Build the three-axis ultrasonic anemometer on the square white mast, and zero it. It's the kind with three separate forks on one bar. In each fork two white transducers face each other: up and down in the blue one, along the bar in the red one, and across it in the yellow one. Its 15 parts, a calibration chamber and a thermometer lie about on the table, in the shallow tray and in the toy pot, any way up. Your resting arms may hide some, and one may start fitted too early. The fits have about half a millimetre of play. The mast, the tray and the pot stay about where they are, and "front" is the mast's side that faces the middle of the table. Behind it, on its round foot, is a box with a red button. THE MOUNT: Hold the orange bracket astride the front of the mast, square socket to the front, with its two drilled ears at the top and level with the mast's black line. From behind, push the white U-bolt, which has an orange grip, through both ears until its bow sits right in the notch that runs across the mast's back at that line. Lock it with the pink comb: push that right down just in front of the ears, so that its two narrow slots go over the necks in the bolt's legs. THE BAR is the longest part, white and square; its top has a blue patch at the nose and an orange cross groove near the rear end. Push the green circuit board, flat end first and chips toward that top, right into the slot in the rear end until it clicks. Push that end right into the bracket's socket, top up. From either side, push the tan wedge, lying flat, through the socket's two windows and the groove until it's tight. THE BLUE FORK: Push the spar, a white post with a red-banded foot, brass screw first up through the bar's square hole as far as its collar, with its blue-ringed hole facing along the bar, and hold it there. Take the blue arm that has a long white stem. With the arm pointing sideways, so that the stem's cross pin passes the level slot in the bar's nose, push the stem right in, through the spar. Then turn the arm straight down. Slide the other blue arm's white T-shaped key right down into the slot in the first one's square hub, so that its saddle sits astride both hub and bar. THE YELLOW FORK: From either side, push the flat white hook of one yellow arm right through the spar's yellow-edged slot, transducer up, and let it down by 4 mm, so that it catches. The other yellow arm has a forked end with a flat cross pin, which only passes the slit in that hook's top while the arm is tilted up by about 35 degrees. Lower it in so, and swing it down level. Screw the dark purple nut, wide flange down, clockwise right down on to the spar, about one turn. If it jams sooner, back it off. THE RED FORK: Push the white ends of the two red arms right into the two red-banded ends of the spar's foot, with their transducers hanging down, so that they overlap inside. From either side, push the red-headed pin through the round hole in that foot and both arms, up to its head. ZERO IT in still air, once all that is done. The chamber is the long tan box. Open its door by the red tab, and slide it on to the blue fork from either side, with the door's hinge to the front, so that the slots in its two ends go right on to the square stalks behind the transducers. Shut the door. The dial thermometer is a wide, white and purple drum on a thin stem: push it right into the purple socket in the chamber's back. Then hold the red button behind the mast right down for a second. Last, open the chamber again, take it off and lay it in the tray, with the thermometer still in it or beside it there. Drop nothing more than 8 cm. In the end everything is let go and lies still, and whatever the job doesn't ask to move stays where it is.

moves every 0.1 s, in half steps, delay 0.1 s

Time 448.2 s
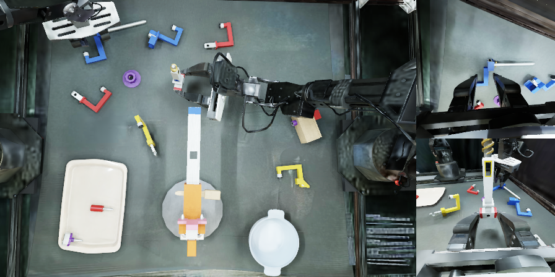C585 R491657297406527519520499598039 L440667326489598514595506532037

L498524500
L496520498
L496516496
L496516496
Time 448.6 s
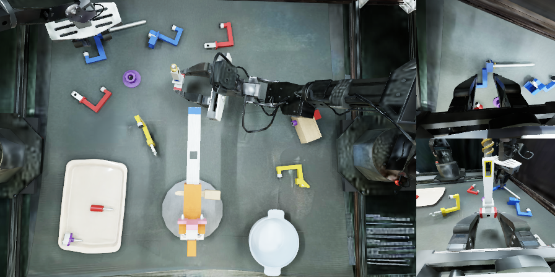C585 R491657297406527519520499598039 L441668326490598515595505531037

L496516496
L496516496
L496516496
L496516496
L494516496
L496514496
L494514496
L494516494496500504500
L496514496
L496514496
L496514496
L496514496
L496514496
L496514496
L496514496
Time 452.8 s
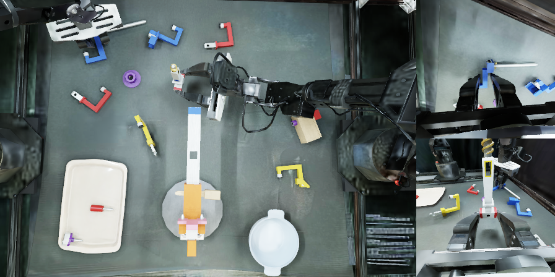C585 R491657297406527519520499598039 L441670326490599512595505532018

L498504500500500500488
L498504498498500500489
L496504498498500500489
L496504498
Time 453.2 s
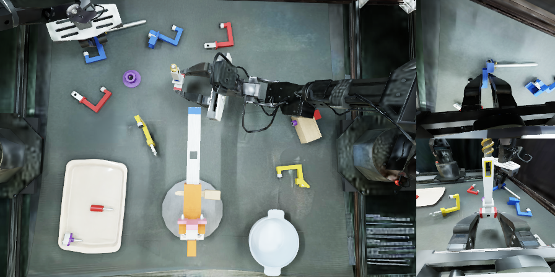C585 R491657297406527519520499598039 L441670326490599512595505531012

L496504498
L496504500
L494504500
L496504498
L496504500
L496504498
L496502500
L496504498
L496504500
L496504498
L496504500
L496504500
L496504498498500502514
L496504498498500502513
L496504500500500502510
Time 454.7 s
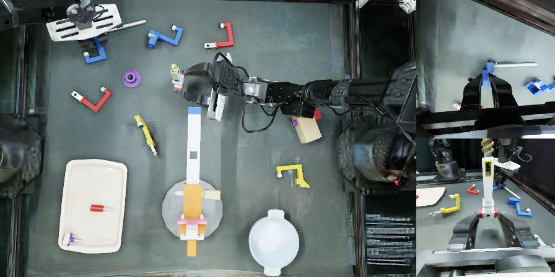C585 R491657297406527519520499598039 L441670326490599512595505532018

L496504502
L498504500
L498504500
L500506498
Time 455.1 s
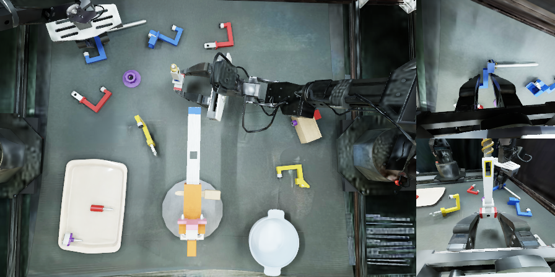C585 R491657297406527519520499598039 L440670326490599512595506532024

L500510498498498498500
L502512494
L502514494500498498500
L500512494
L500510496
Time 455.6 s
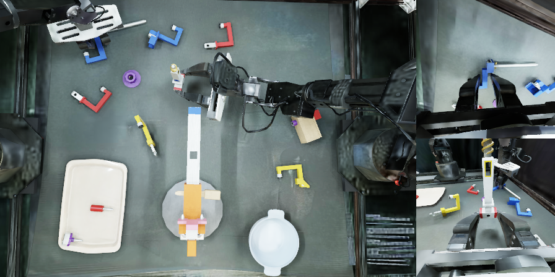C585 R491657297406527519520499598039 L441671326491599513594504533024

L498506498
L498508496
L498506496
L496506496
L496506496
L498506498
L498506498
L500506498
L498506498
L498506498
L500506498
L496504498
L498504498
L500506498
L498504498
L496504498
L498504498
L498506498
L500504498
L498504496
L498504498
L498506498
L498504498
L498504498498500502476
L500504498498500500476
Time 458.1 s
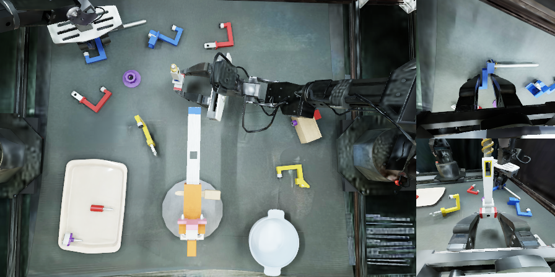C585 R491657297406527519520499598039 L441671325491599513594504533018

L498504498498500502488
L500504498498500500488
L500504498498500500488
L500504498
L500504498
L500504498
L500504498
L500504498
L500504498
L500504498
L500504498
L500504500
L500504498
L500504498
L498504498
L498504498
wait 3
L500504498
hold
L498504498
R518496495 L498504500
R536492494498504500490
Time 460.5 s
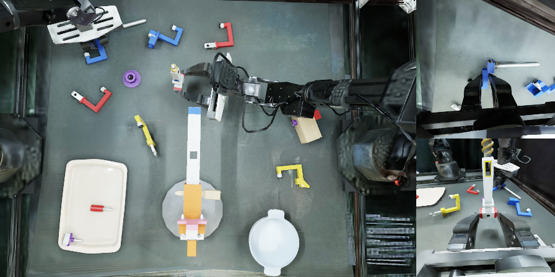C585 R492657297406527519520499598039 L441671325492599512594504533012

R557482487498506502490
R573474484496508502490
R557478489498506502490
R559480485498506502490
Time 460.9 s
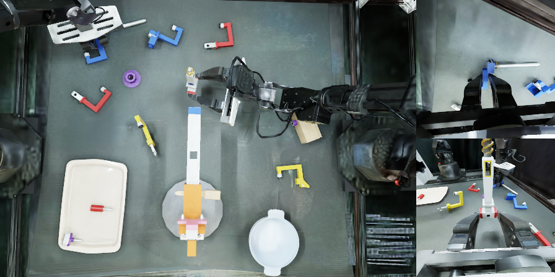C585 R500655294406527521523502597039 L441671325492599512594504533012

R569486480498506502490
R572484472498506502490
R564494458
R555502439500498500490
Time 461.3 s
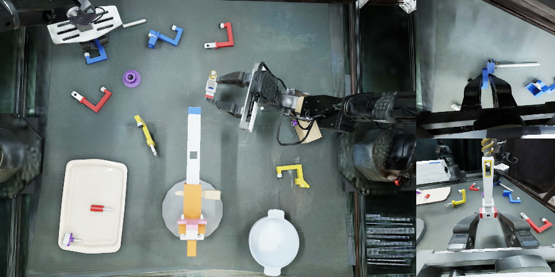C585 R511652291407526525527503596039 L441671325492599512594504533012

R544508429498494500490
R520516427500490500490
R502526426500486500490
R493534422502484498490
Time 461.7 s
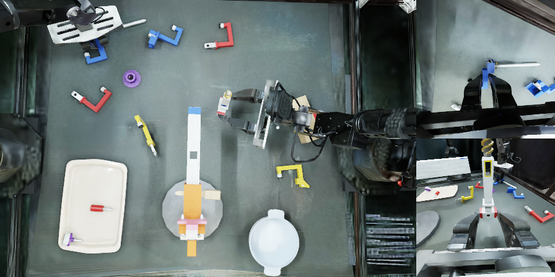C585 R516653280406525522523504597039 L441671325492599512594504533012

R487538423502484498490
R481540421502482496490
R478538427502482498490
R472536430502484498490
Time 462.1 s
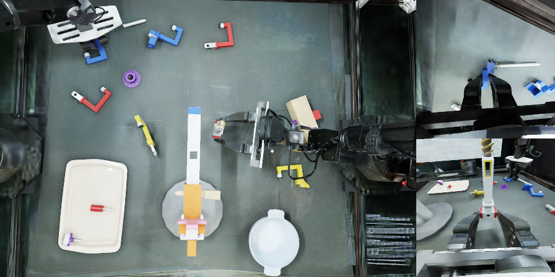C585 R513658267404525512514503599039 L441671325492599512594504533012

R472532434502486500490 L498504498
R479526445502488500490
R482520459502490498490
R478518469502492498490
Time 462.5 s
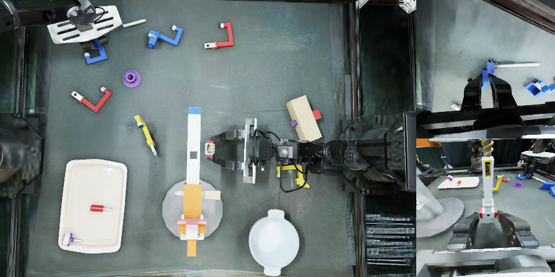C585 R509663257403525505506503600039 L441671325492599512594504533012

R485514477502494498490 L498504498
R483512485
R479508491
R480508495
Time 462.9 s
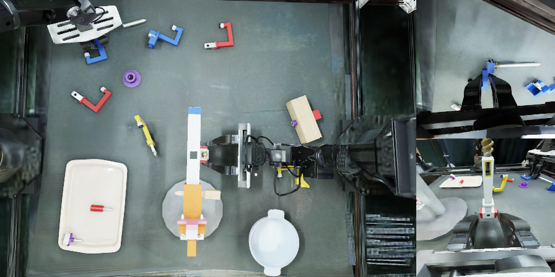C585 R505665254403525503504502600039 L441671325492599512594504533012

R488508495 L500504498
R490506495
R488508497
R486508495
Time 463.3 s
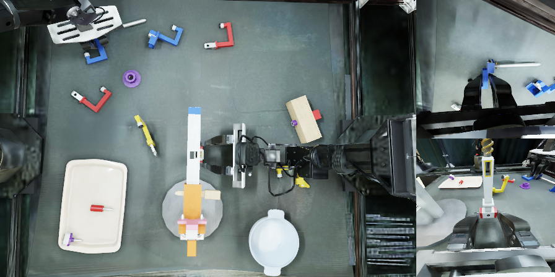C585 R502665254403526503504502600039 L441671325492599512594504533012

R484508495
R488506497 L498504498
R494504496
R498504496 L498504498
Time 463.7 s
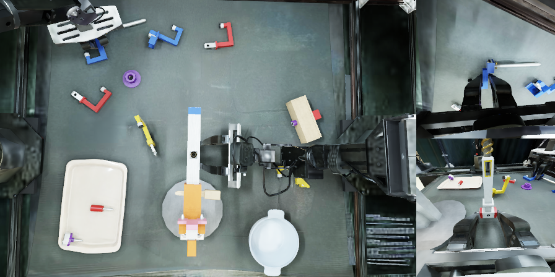C585 R500665254403526503504502600039 L441671325492599512594504533012

R502506498 L498504498
R502506496
R502504498
R500504498
L498504498
R500504496
R502504498
R502504498
R502504498
R502504498
R502504498
R502504498
hold
L500484500
R502504498 L500466500
L506444498500512502490
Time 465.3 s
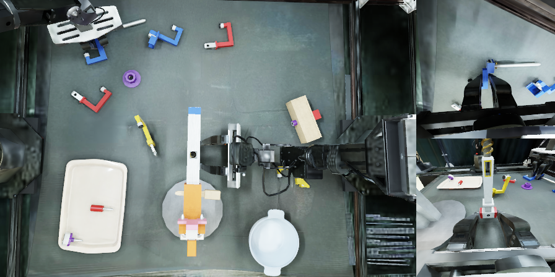C585 R500666254403526503504502600039 L440671325491599511594505533012

R502504496 L516422501502522500490
L526416496502532498490
R502502496 L532420492502538498490
L533426488500542498490
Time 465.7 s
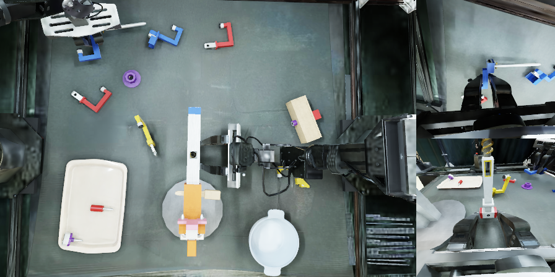C585 R500666254403526503504502600039 L441663323489599508598509520012

L533426488500542496490
L533428490500542496490
L535428490500542496490
L537434490500542496490
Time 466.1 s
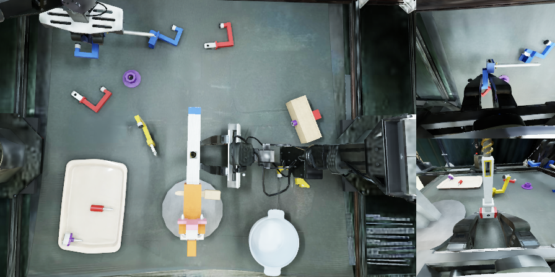C585 R500666254403526503504502600039 L445654320490599507599510493012

L539434490500542496490
L542436492500542496490
L542436494500544494490
L544442493500544494490
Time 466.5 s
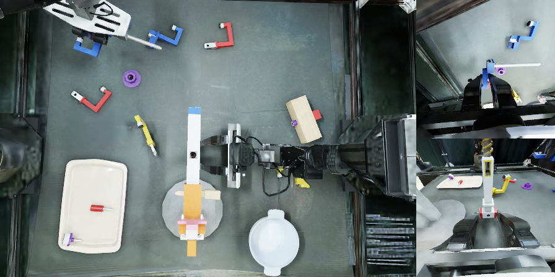C585 R500666254403526503504502600039 L450646318491599505594510467012

L546446495500542494490
L550452495500542496490
L552458497500542496490
L554464497498542496490
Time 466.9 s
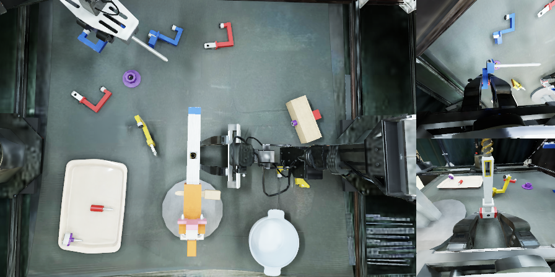C585 R500666254403526503503502600039 L456640317494600504582507443012

L556464499498542496490
L560468498498542496490
L562468500498542494490
L564472498498544494490
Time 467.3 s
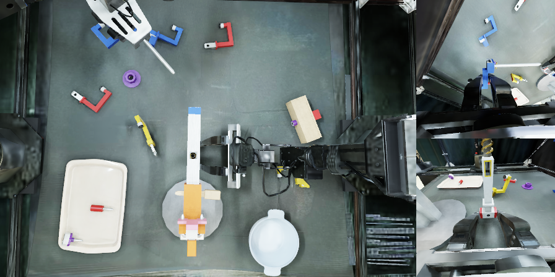C585 R500666254403526503503502600039 L465636316495600502564505424012

L564472500498544494490
L566476500500542494490
L570476498500542494490
L570476498500542494490
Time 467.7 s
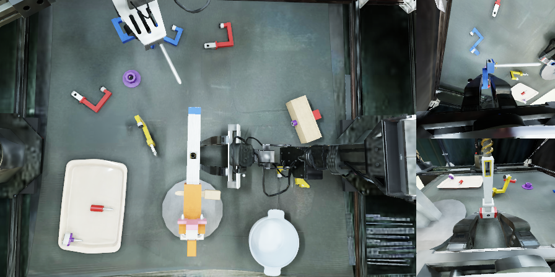C585 R500666254403526503503502600039 L474635317496600500542501409012

L572476496498544492490
L570478496498542492490
L568478496500538492490
L550478495500528494490
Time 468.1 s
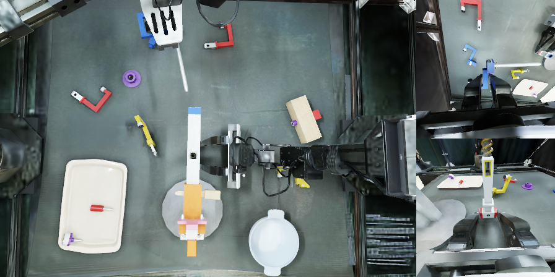C585 R500666254403526503503502600039 L485635317497600497517498402012

L544478493502524492490
L540476494502522492490
L538476494502520492490
L533478490502516494490
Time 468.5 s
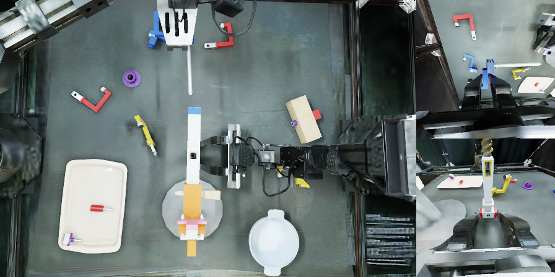C585 R500666254403526503503502600039 L491635316498600496503496400012

L524476493502510494490
L515474489502506494490
L511474483504504492490
L509472481504502492490
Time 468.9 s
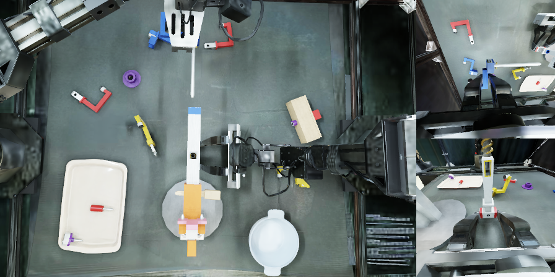C585 R500666254403526503503502600039 L494635316497600495498495400012

L509470477504502492490
L507460480506502492490
L505460486505502490490
L506458492505500490490
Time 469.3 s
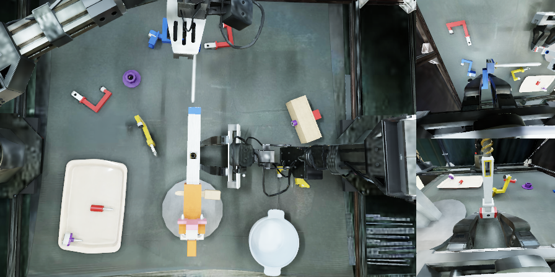C585 R500666254403526503503502600039 L494637313497600495496495400012

L504460496504500492490
L504458496504500492490
L504458496503500490490
L506458498505500490490
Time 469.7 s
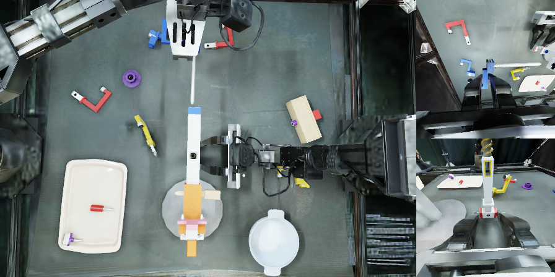C585 R500666254403526503503502600039 L494637313497600495496495400012

L506460496505500490490
L504458498505500490490
L504458496504500492490
L504458498504500492490
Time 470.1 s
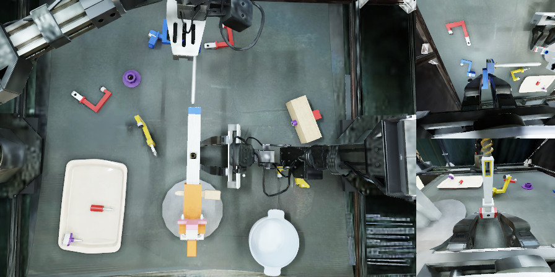C585 R500666254403526503503502600039 L494637313497600495496495400012

L504460498504500492490
L506460500505500490490
L506460500505500490490
L508460498505500490490
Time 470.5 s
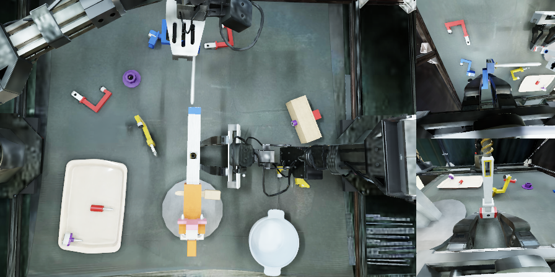C585 R500666254403526503503502600039 L494637313497600495496495400012

L506460498505500490490
L500500500500500500490
L500500500
hold
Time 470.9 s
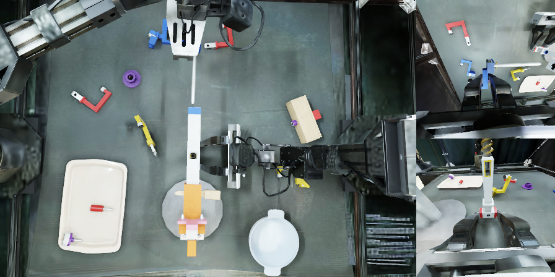C585 R500666254403526503503502600039 L494637313497600495496495400012

L502486500
L504480502
L504482500
L504480500504500494490
L504480500504500494490
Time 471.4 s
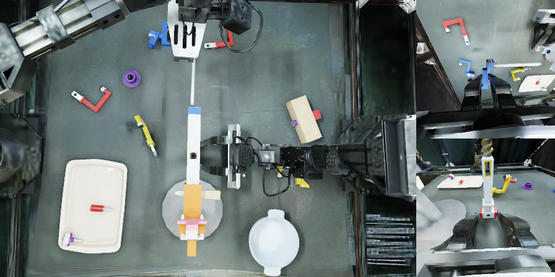C585 R500666254403526503503502600039 L494639313495600494496494400012

L504480500
L504476498
L504478500
L504474500
L504474500504500494490
L504464502504500492490
L506444506505500488490
L508432508507500486490
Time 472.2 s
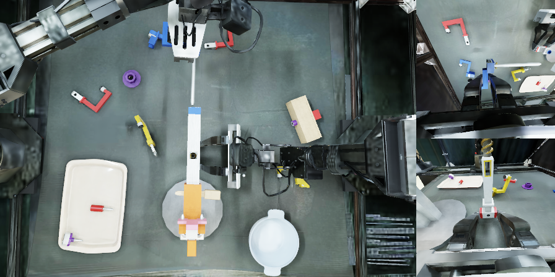C585 R500666254403526503503502600039 L494639313495600494496494400012

L508436508507500486490
L506446506505500488490
L504450506505500490490
L504452504505500490490
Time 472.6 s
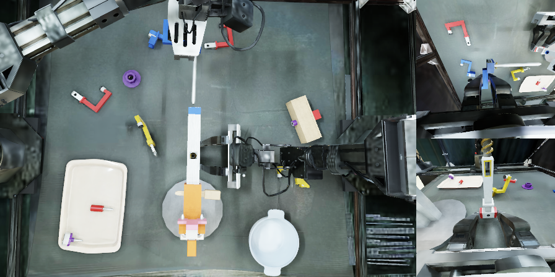C585 R500666254403526503503502600039 L495637313496600495496495400012

L504454504505500490490
L504456504505500490490
L504456504505500490490
L504456504505500490490
L504456504505500490490
L504458504505500490490
L502464504504500492490
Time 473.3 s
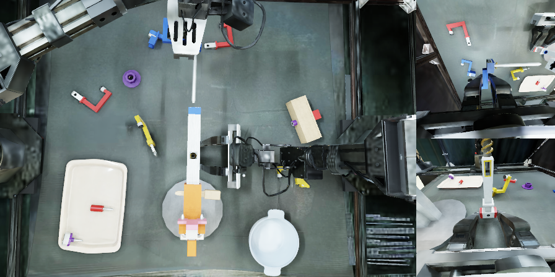C585 R500666254403526503503502600039 L495636313497600495496495400012

L502468504504500492490
L502468504504500492490
L502468504504500492490
L502470504504500494490
L502472502504500494490
L502472504504500492490
L502472504504500492490
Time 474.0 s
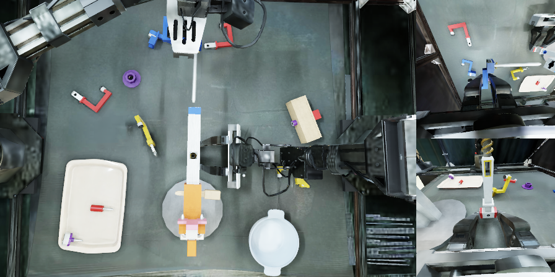C585 R500666254403526503503502600039 L495635313498600496496496400012

L500472504504500494490
L500474502504500494490
L498476502
L500474502502498494490
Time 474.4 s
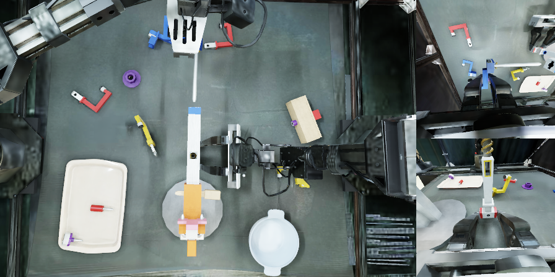C585 R500666254403526503503502600039 L495634313499600496495496400012

L498476502
L498474500
L500476502504500496490
L500476502504500496490
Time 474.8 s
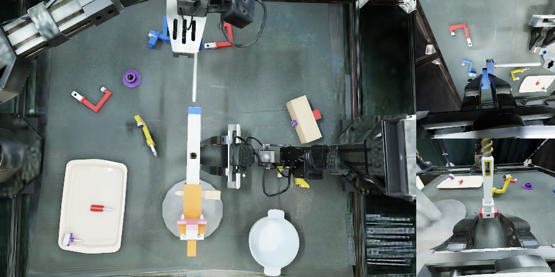C585 R500666254403526503503502600039 L495634313499600496496496400012

L502476502504500494490
L502476502502500494490
L502476500502500494490
L500476502
L502480500
L502482502504500494490
L500482502504500496490
L500480502
L498478500
L500480500
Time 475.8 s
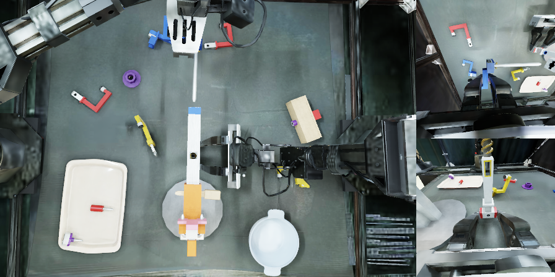C585 R500666254403526503503502600039 L495635314499600496496496400012

L500478500502500494490
L500480498
L500480502
L498478502
L498478502
L500478500
L500478500
L498478502
L498478502
L498478500
L498478502
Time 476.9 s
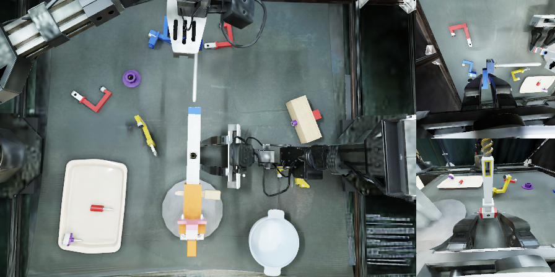C585 R500666254403526503503502600039 L495635313499600496495496400012

L498476502
L500476500
L500476500
L498478502
